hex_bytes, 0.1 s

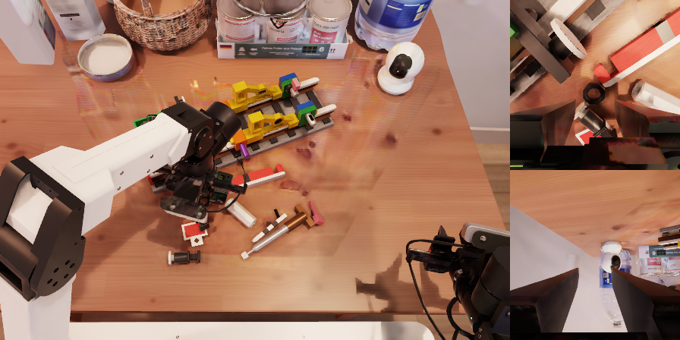R 335 635 204, 15 58 80, -98 -1 19, 32. L -79 746 315, 0 100 0, 96 0 -27, 39. Camera 784, 3 90 44, 100 -3 0

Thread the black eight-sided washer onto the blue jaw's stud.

800800800800800800A508068028088028138098A0
